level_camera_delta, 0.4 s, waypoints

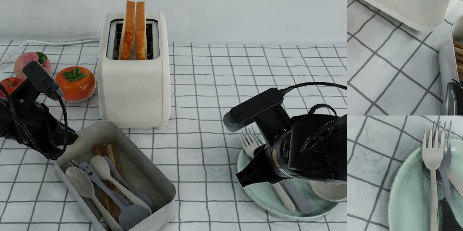R 168 443 376, 8 80 60, 88 -34 33, 17. L -173 464 438, 53 74 41, 62 -1 -78, 2. Camera 520, 2 68 73, 100 -2 0

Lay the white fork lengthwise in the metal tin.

R500551516499500499499 L500500500500500500498
